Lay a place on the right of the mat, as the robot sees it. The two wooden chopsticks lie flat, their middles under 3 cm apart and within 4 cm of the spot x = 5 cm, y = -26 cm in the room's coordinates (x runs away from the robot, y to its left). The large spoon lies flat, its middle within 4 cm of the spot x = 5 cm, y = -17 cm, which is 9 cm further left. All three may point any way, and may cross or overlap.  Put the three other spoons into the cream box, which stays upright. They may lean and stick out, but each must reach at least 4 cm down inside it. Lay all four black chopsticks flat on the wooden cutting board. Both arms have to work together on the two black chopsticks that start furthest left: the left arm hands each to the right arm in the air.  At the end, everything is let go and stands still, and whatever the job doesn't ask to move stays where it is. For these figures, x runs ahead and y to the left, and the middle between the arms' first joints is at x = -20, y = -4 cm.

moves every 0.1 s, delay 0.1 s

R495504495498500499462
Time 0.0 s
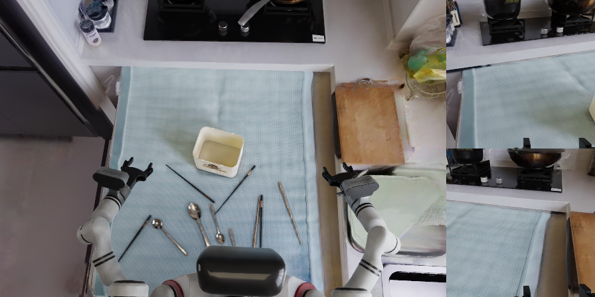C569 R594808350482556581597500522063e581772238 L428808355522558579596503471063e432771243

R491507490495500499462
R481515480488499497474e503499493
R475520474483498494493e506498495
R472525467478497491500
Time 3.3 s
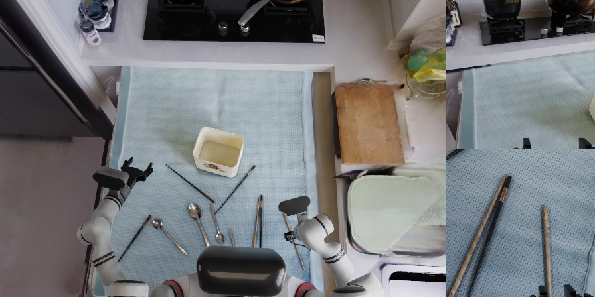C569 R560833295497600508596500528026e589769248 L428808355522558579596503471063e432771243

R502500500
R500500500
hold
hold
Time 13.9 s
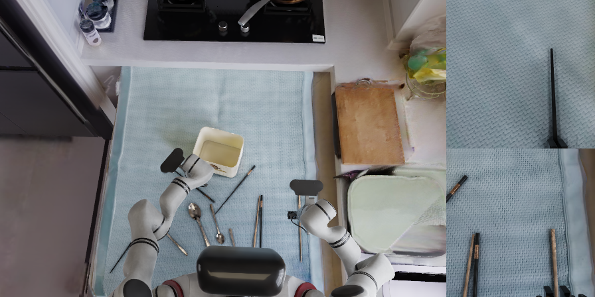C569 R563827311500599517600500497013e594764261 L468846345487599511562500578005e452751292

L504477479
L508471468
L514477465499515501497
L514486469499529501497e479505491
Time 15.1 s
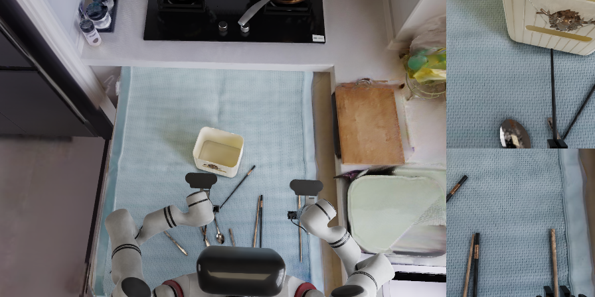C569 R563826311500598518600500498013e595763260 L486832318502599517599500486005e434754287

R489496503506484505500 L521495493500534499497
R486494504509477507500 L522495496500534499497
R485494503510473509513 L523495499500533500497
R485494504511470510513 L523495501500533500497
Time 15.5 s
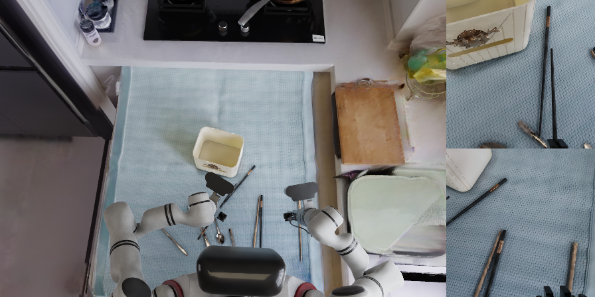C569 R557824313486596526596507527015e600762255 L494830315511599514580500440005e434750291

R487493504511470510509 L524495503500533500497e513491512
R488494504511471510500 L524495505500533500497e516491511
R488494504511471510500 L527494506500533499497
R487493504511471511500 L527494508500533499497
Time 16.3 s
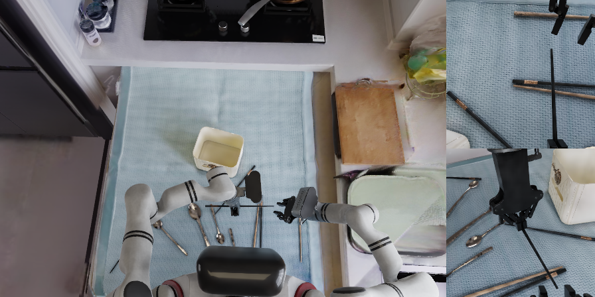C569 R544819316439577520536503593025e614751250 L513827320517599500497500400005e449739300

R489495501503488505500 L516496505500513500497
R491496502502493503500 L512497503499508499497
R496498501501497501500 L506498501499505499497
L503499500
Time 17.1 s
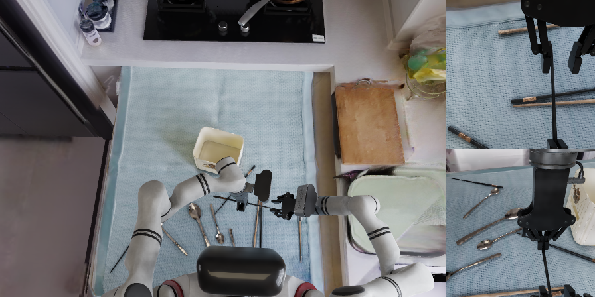C569 R540817317432572514521500598025e612752255 L519826322517598496480500402005e457736302

hold
hold
R495506500
R489511501
R483517501
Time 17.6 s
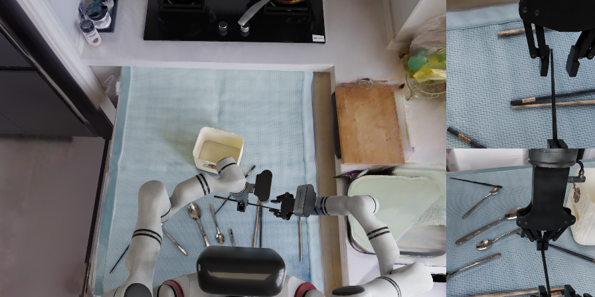C569 R539819318432572514521500598025e611752256 L519825322517598496479500402005e458736302

R481519502
R485515501
R489509501
R495504501501499500475
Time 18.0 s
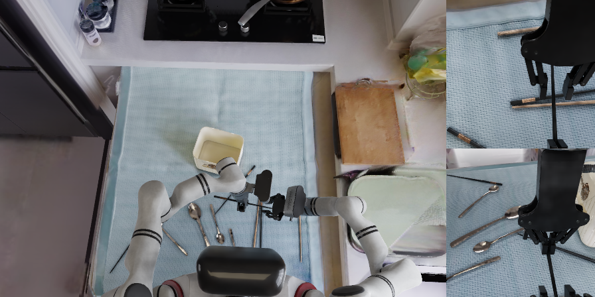C569 R533825318432572514521500598025e607756257 L519825322517598496479500402005e458736302

R498502500501499500475
R499501500500500500486
hold
hold
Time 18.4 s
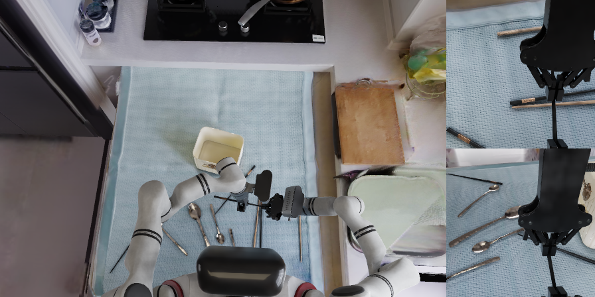C569 R532826319432572514520500598004e607756257 L519825322517598496479500402005e458736302

hold
L500500501500499500514
L500500501500499500514
L499492501500500500511
L498485501
R510499499 L492489508500489501500
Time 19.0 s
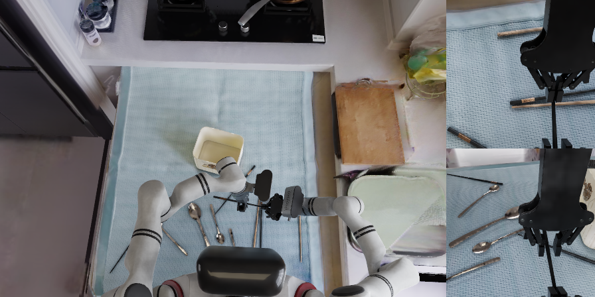C569 R532826319432572514520500598004e607756257 L519824322517598496479500402017e457736302

R518498497 L485498514500479501500
R537495500 L482507515500472502500
R550491504 L483511514500467502500
R556489517499512499497 L486514512500466501500
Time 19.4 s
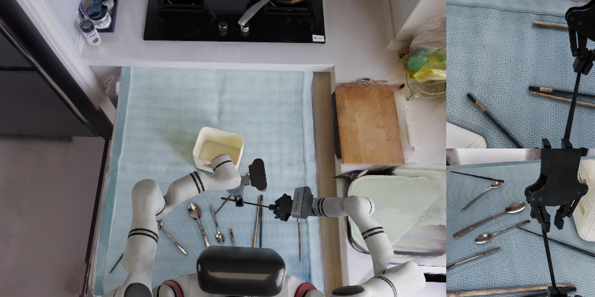C569 R542824318432572514519499598004e610754255 L514823327516599501513499401017e454736302

R554486525498522500497 L485515510500466501500
R549487531499528499497 L486515508499470502500
R550489538499532497500 L480516508499472504500
R541489533499530498500 L490513506500477501500
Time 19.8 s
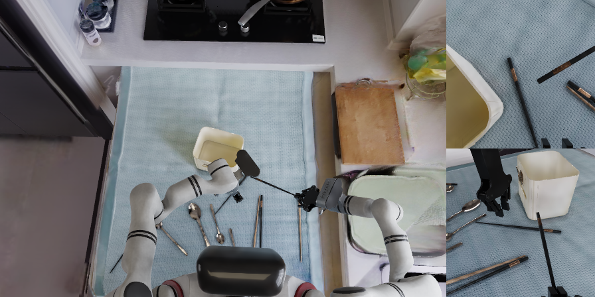C569 R563819328440573533550502586004e615750249 L509828332512599508558500419019e452740300

R540490534499531498500 L492512506500482501500
R538490533499531497500 L492509505499487501500
R538489533499531497497 L495506504500492500500
R539489533500530497497 L498503503500496500500
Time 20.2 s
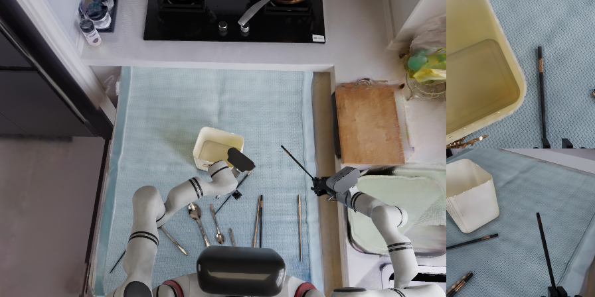C569 R579815342462576554584505553004e616749245 L506832334509599510576500435019e453742299

R538489534500530496497 L498502500
R537489535499530497497
R537489535499528497497
R542491536499527497497
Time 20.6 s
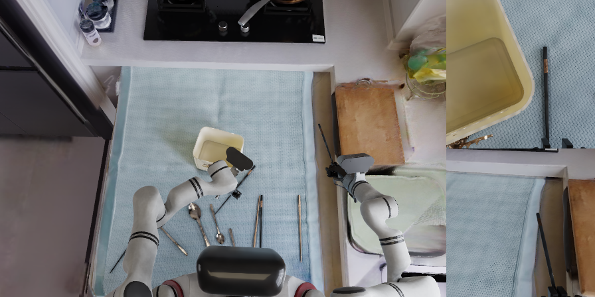C569 R596811355492578563600503509004e614751252 L506833335509599511577500436019e453742299

R544492536498526497497
R544494535499516498497 Le499494503
R542495535500506499497e494487530 Le499494504
R542501530500503500497e496486524 L500499502
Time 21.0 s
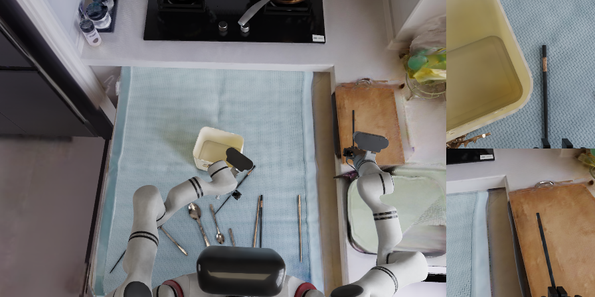C569 R615809368513579560598499480004e609749266 L506833334509599510577500436019e453741300

R535505527
R526513520
R519517516
R508519510
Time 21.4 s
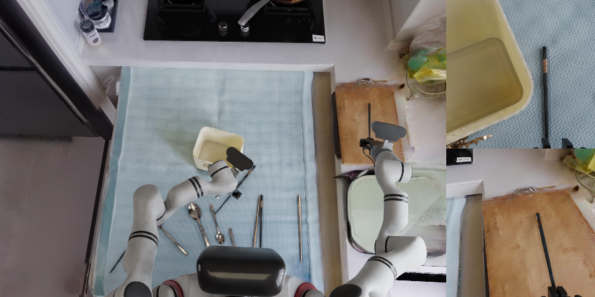C569 R630814377514579559598499479004e607744275 L506833334509599510577500436019e453741300

R502519505
R499516502
R498512500
R498506500500500501514
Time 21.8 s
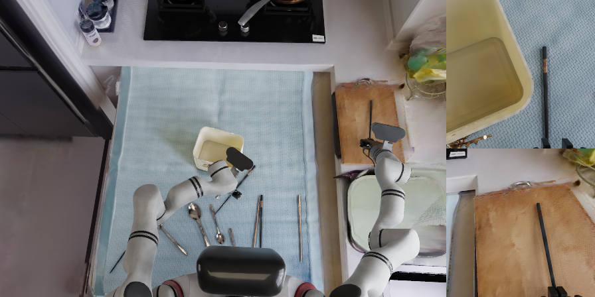C569 R632820379514579560598499478004e604744279 L506833335509599510577500436019e453740300

R499502500500500501508
R499500500501500501505
Le499496502
Le499496502
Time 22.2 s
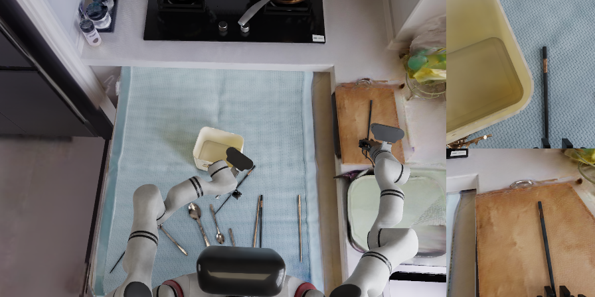C569 R631821379513579560598500479012e604744279 L506833334509599510577500436019e453740300

hold
hold
hold
R500493499 L502504503
R499485499 L504507506501500499500
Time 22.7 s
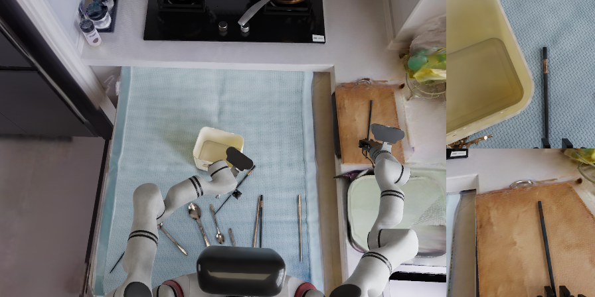C569 R631821379513579560598501479011e604745278 L506833335509599510577500436019e454740300

R491479488499499499500 L507513507502500498500
R481478476497498499500 L507519508503500498500
R472487462494496498500 L504521504
R466495455493496498500 L504519501
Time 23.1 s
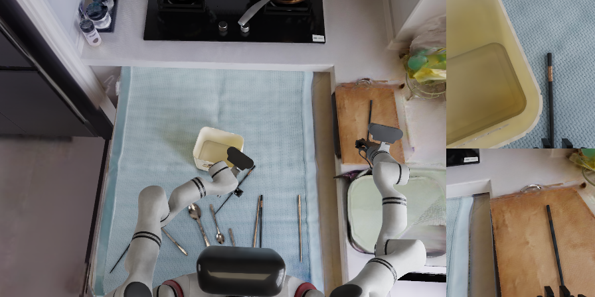C569 R623812373511580559598501480011e608747272 L508839338511599513578500437019e456742299

R461501451492495499500 L502515500
R460504452491494500500 L502511500
R460504453491494500500 L502507500
R459503454492494500500 L502505499
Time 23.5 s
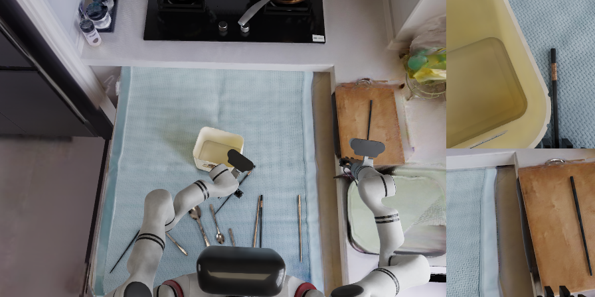C569 R606812355506586551599500488011e610750263 L508845339511599514578500437019e459744297

R462503458493494500500 L502503500500500500491
R467502462494495500500 L501503500500500500491e502495503
R473501470496497500500e491511494 L502503499500500499495e501495503
R478502476497498500500e490511495 L502502498
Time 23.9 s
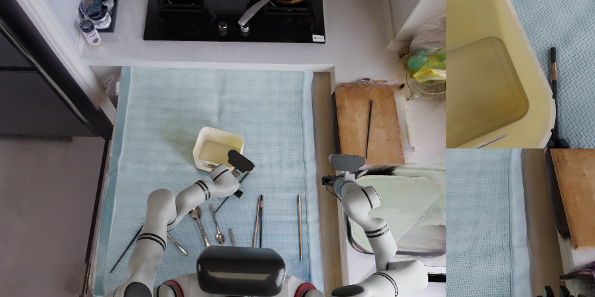C569 R590812340502590543600500495011e609753259 L508846339510598514577501437009e461743297

R485502484 L503501497499500499493
R490501489499499500500 L503500497499500499493
R496500494 L502499498
R499500498 L501499499
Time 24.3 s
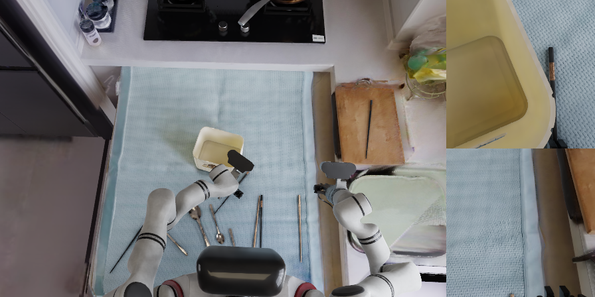C569 R584813334501591541600500497011e607756258 L508846339511598513577500437005e460743298

hold
hold
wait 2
R494501498500496500500 L500492500
R488502495501492501500 L501484499
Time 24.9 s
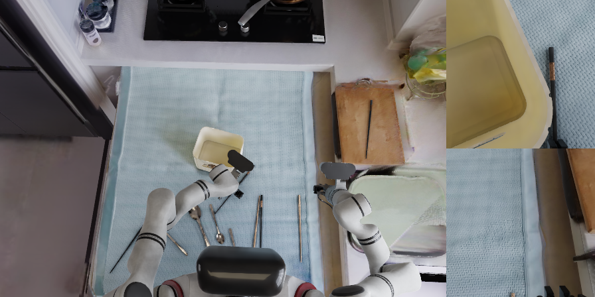C569 R583813333501591541600500498011e607756257 L509845338511598513578500437005e460742298

R477503491504484503500 L503477496501510501497
R471503488505477505500 L504473493501520501497
R468504485505472506515 L507475490500528500497
R469504486506469506515 L508480488500532500497
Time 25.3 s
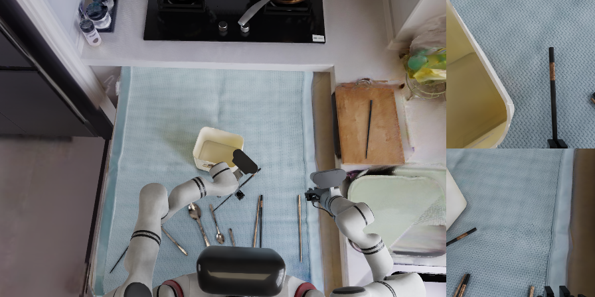C569 R573814330485588544596503526014e609756250 L510836335513599511563500422005e456738301

R469504485506468507510 L511483485500533499497
R471503486506469508500 L511485484500534500497
R470503487506469508500 L511487485500531500497
R469503487506469507500 L512488485499529500497
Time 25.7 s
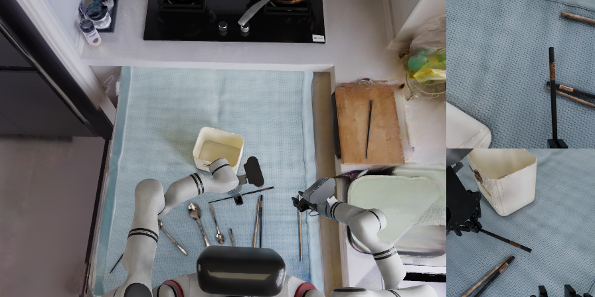C569 R560816325457582538572505570025e614752244 L514830329517599503517500402005e454735303

R468501488506471507500 L510491486499523500497
R469501488505473507500 L510493487500518500497
R471501488504478505500 L508495489500513500497
R473500490503482504500 L507496491500509500497
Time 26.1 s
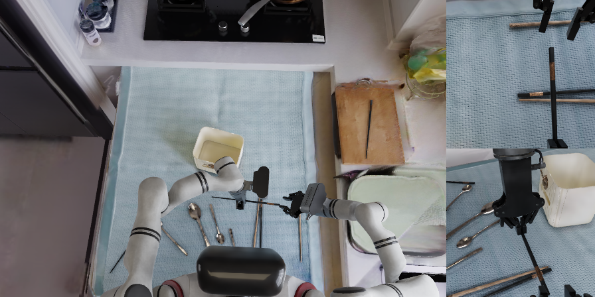C569 R548817320438575523536501593025e614752249 L517826324517599498485500401005e457733303

R480500493502487503500 L504498495500504500497
R486500495501492502500 L503499497
R492500497500497501500
R496499499
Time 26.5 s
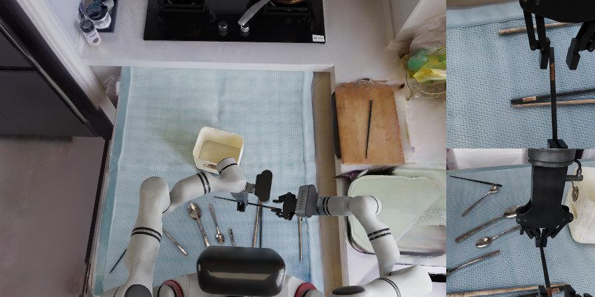C569 R541818317433572515521500598025e611753254 L518826322516599497480500402005e458732303

hold
hold
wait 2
R494505500
R489511501
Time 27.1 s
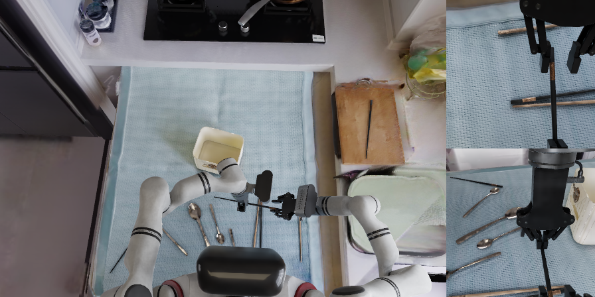C569 R540818317432572514521500598025e611753255 L519826322517599497480500402005e458732303

R484517502
R481519503
R485515502
R490510502
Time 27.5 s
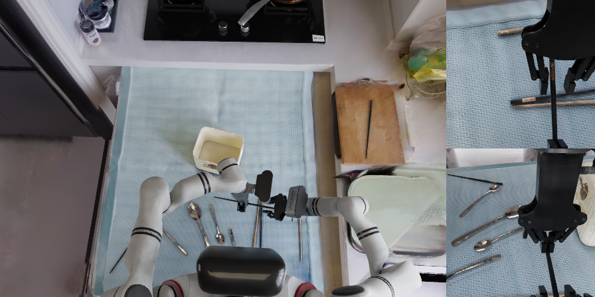C569 R534824318432572514521500598025e607757256 L519826322517599497480500402005e458732303

R496505502501500500474
R499502501500499500474
R501500501500500500486
R501500500500500500495
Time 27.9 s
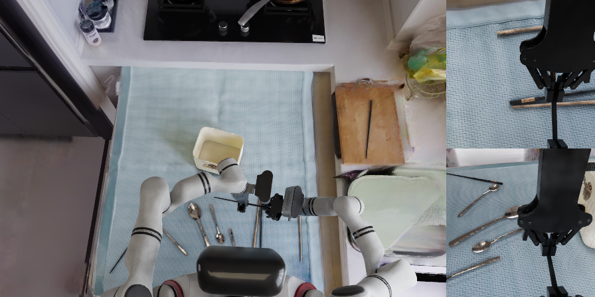C569 R532826319432572514520500598006e605758257 L519826322517599496480500402005e458732303

R501500500500500500495
R501500500500500500495
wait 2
L499500501500500500514
L499500501500500500514
L498492500500500500511
L498485499
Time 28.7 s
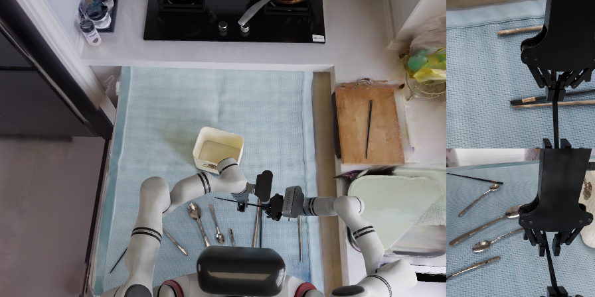C569 R533826318432572514520500598006e605758257 L518825322516599497480500402016e457732304

R509499499 L491486495498490501500
R518498498 L484491491497481502500
R536496501 L480499491496474504509
R549492504 L480504491495469505509
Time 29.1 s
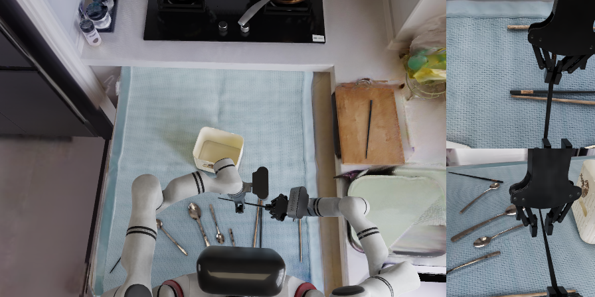C569 R538825318432572514519499598006e607756255 L515821320515599497500497400019e453730305

R556491515499512500495 L483506491495469504500
R555490524499522500495 L484507492495469504496
R551491530500528499495 L485508492494467505495
R545491533500530499495 L486508492494468505500
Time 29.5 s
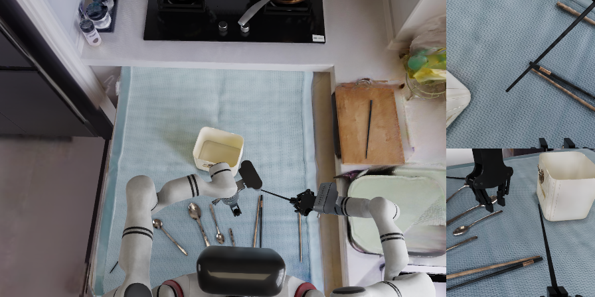C569 R560821325436572527540501592006e613752250 L508823317510599496547492412023e449732304

R542492533500530499495 L487508491494468504500e496514494
R541493533501531499495 L487508492494467504500e495515493
R539493533501531499495 L487509490494468504500
R538493532501531499495 L488508491495468504500
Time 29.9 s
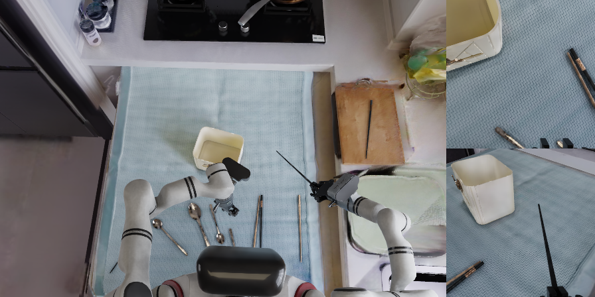C569 R578818338455572552577502564006e614752242 L502826315506600492583491446021e448736302

R538491533501531498495 L488508491494468504500
R538491534501531498495 L488509491494468504500
R539491536501530498495 L487509491495470504500
R538491535501529498495 L487509491495473504500
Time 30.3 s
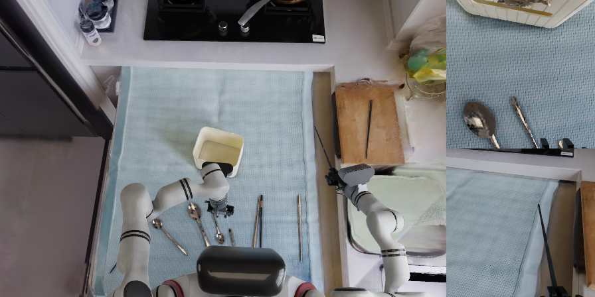C569 R595815350485573567598502520006e611755243 L497829312505599488599494492021e445739300

R541492536500527498495 L489508492496478503500
R543493537500526498495 L490507493496482502500
R543494536500516499495e490496537 L493505494497487501500
R541495535501505499495 L494503496498491501500e496508494
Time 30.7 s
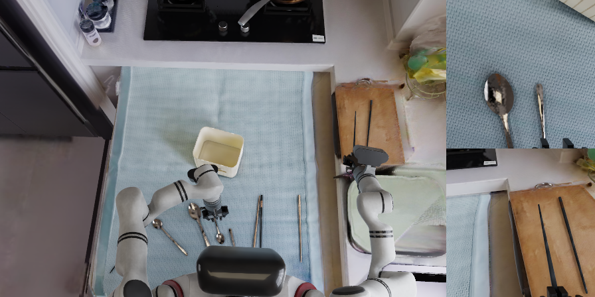C569 R615813364512574567598500481006e605758255 L492832309505599484598499522021e442742298

R541497531 L497501498499496500500e498507495
R537498529 L500501497
R530504525 L501501498
R524507522
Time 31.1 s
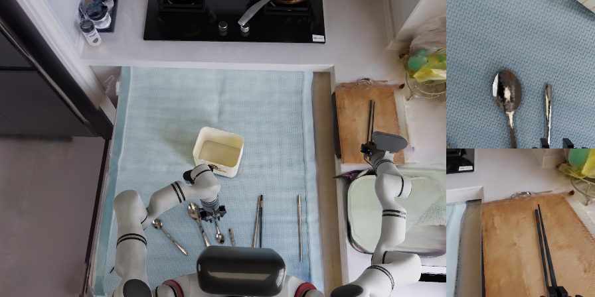C569 R632814374515574566598499479006e607752267 L491833309505598483596500528021e441744297

R514512514
R507513510
R501512506
R497509504
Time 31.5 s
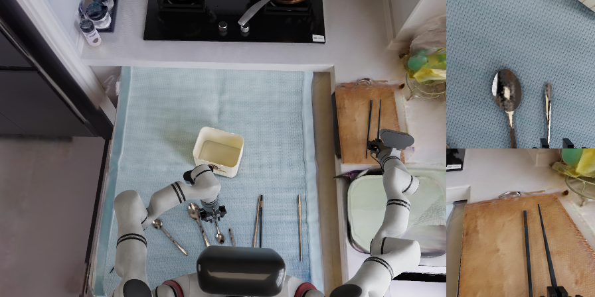C569 R639820378515573566598499479006e605747274 L491833309505598483596500528021e441744297

R497503503500500501514
R497501502500500501508
R498498503501500500505
R499499502
